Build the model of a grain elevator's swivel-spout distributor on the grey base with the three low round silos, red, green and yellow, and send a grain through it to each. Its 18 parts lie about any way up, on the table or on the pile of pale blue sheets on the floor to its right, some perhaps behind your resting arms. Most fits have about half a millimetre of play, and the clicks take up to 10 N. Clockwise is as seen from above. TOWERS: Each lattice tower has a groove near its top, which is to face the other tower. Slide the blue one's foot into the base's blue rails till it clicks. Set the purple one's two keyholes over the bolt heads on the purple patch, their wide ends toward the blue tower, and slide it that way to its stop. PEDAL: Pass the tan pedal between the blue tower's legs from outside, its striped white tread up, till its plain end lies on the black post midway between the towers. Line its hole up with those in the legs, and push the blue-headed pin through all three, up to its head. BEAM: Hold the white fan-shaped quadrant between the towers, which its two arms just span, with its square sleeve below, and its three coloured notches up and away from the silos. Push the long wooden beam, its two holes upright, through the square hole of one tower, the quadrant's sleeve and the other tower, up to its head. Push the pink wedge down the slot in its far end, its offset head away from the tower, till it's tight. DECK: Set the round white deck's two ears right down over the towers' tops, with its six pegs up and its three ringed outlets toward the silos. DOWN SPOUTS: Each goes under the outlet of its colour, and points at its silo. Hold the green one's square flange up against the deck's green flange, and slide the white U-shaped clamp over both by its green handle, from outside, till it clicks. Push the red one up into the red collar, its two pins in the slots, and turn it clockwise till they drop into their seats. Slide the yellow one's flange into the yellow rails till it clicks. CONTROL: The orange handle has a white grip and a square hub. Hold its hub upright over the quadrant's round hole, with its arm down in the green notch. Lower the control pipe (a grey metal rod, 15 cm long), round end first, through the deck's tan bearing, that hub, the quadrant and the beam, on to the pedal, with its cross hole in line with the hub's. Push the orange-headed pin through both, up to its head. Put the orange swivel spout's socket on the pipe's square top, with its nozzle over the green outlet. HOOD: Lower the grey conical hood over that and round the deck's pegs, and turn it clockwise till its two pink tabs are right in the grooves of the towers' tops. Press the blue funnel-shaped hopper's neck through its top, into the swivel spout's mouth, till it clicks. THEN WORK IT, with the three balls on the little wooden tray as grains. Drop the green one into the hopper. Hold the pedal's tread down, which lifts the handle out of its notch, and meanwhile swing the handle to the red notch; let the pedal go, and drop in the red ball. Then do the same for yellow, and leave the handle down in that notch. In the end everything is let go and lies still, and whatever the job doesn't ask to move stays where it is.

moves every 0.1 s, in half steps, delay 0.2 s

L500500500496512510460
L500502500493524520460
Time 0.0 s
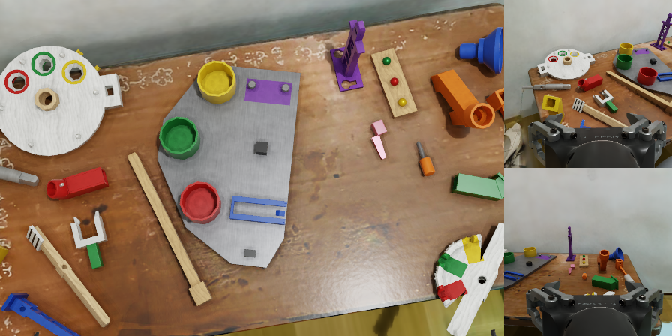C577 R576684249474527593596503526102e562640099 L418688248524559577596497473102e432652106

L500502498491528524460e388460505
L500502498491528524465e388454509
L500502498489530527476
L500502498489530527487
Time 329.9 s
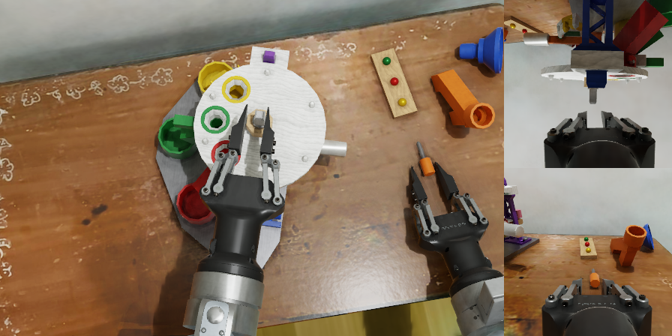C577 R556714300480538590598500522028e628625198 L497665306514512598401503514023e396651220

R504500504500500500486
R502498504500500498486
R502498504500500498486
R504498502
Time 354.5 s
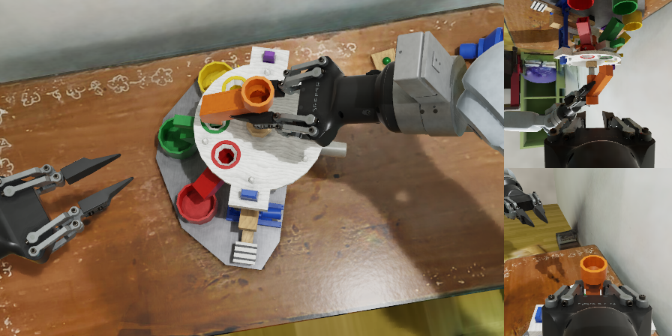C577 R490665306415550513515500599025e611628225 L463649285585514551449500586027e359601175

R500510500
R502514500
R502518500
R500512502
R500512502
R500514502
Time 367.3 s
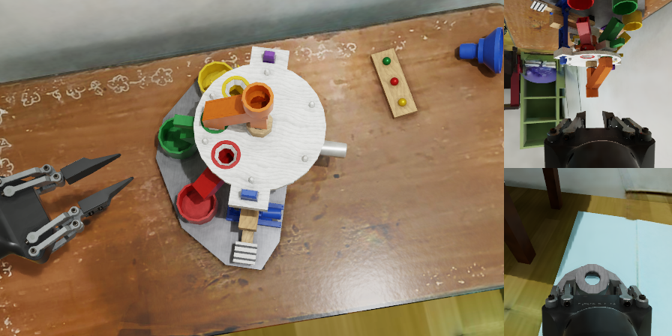C577 R635763256474571565593500538051e630628176 L463649285585514551449500586027e359601175

hold
hold
hold
R498470502
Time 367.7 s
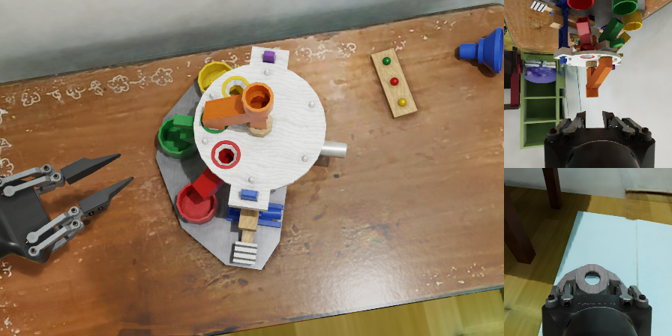C577 R635763256474571565593500537051e630627176 L463649285585514551449500586027e359601175

R498440502
R507420526500482500490
R506416550500466500490
R518406577504466498490
R526400583506472498490
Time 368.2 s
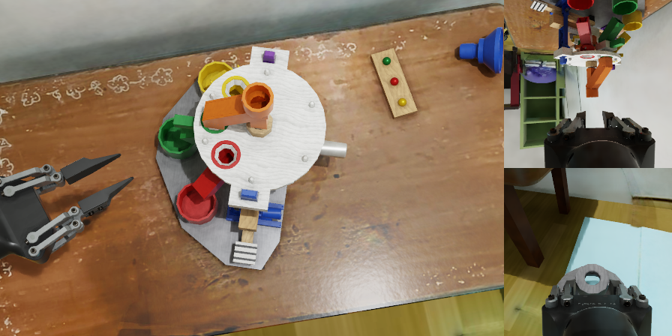C577 R634752258467572561589502546051e633619176 L463649285585514551449500586027e359601175

R520398581504476498490
R520396581504478498490
R514390579506478500490e499496514
R514392579506480500490e497504518
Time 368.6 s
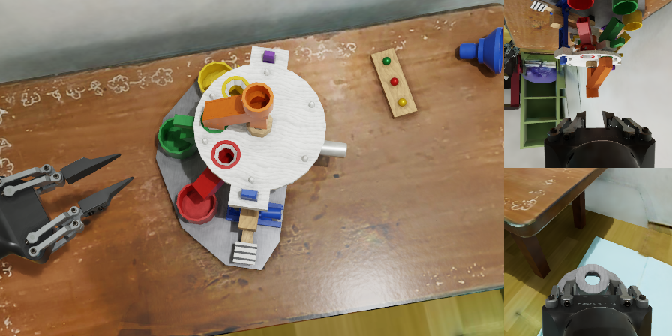C577 R636734271455572553577502564051e634616179 L463649285585514551449500586027e359601175

R506390578506482500490
R502390576504484500490
R497386572504482500490
R493386570506482500490
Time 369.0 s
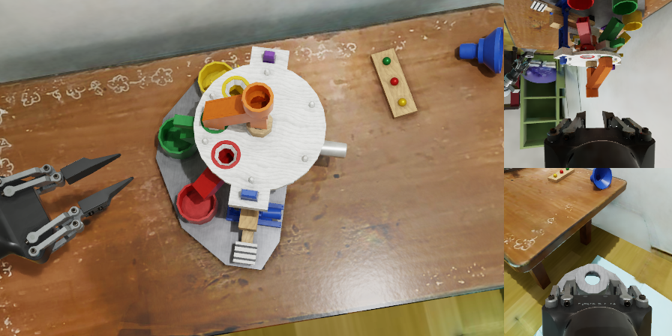C577 R637715283447572545566501575051e633615184 L463649285585514551449500586027e359601175

R489384567506482500490
R483384561504482500490
R475382559504482502490
R471382555504482502490
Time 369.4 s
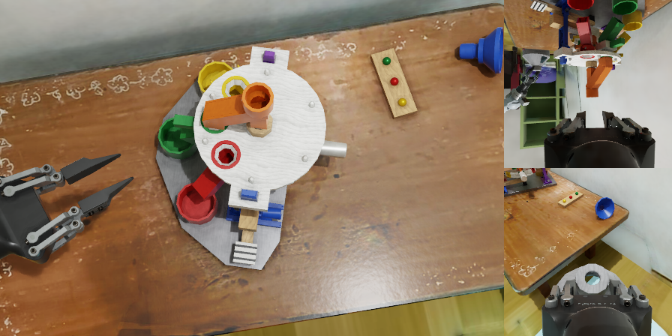C577 R634694294442572537555501583051e632614192 L463649285585514551449500586027e359601175

R462384550504480500490
R456386544504480500490
R451396526500478496490
R445390519500478496490e484358545
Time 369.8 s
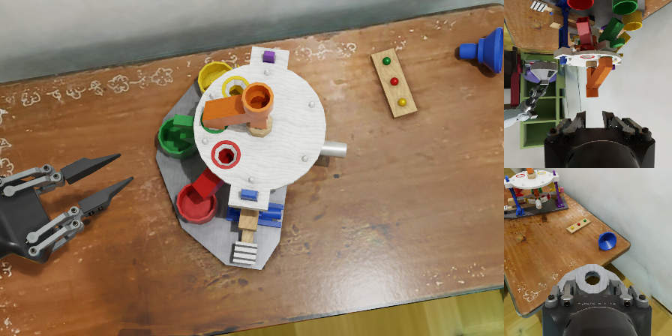C577 R627673304436570531544500590051e630608203 L463649285585514551449500586027e359601175

R429382515500476496490e476352543
R416378510498474494490e466348540
R408382502498474494490e465360530
R402390497500474494490e465378518
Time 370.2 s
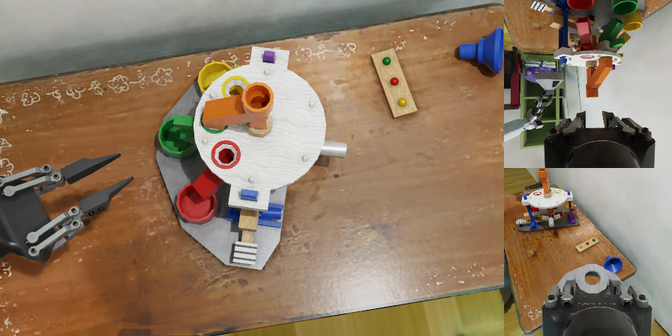C577 R615658308432569524533500594051e628590210 L463649285585514551449500586027e359601175

R416418492500480494490
R432450491500486496490
R438464495500488498490
R456474498500492500490
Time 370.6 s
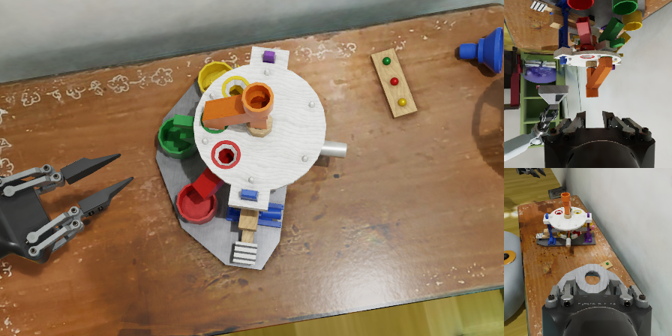C577 R598640308431571513519500598051e622571213 L463649285585514551449500586027e359601175

R452476498500492500490
R442476497500492500490
R428470497502490500490
R452478498502492500490
